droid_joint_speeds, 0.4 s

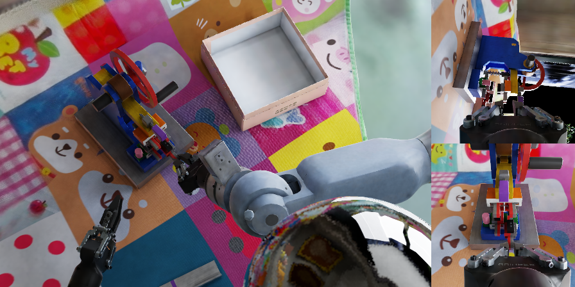R joints -15 52 -54 121 88 -17 69, 435 -2 68, 66 23 -71, 32 -95 -2, 10. L joints 48 -18 43 -112 -142 -9 43, 379 128 124, 75 -66 -4, 8 4 100, 17. Camera 33 93 1113, 35 -15 -92, -40 -92 0

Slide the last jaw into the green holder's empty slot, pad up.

[0.03, 0.04, 0.02, -0.07, 0.03, -0.02, -0.03, 1.00, 0.00, 0.00, 0.00, 0.00, 0.00, 0.00, 0.00, 0.84]
